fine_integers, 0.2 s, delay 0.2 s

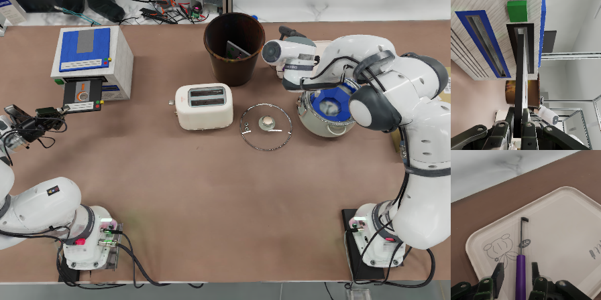R 723 -274 74, 55 -38 -74, -55 -83 2, 36. L 414 625 161, 62 -78 -5, 3 -4 100, 9. Camera -94 17 1061, 35 0 -94, -1 -100 -1
72327,-27409,7397,26260,-7790,10064,3623,41433,62480,16128,15552,5381,5185,903

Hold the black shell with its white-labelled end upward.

72328,-27417,7388,26263,-7775,10071,3557,42541,62742,15627,15447,5557,5295,41
